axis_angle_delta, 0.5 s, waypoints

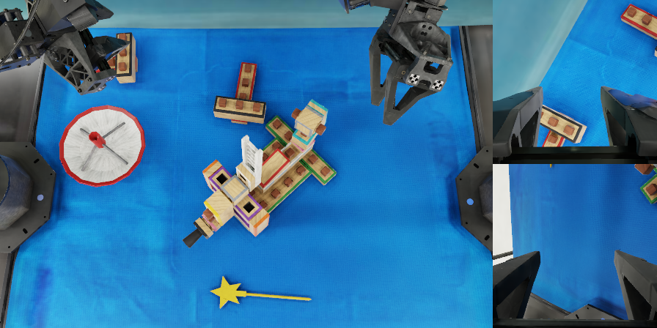R 86 -179 241, -60 25 -76, 79 3 -61, 55. L 198 201 255, 56 -53 -64, -81 -50 -30, 43. Camera -174 -5 791, 30 2 -95, 2 -100 -2

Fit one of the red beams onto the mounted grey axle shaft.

right position: 5.3 4.9 -1.8; rotation: -0.63 -0.20 -0.75 33.8; gripper: 5.5
left position: 0.0 0.0 -0.2; rotation: 1.00 -0.01 -0.08 0.2; gripper: 4.4
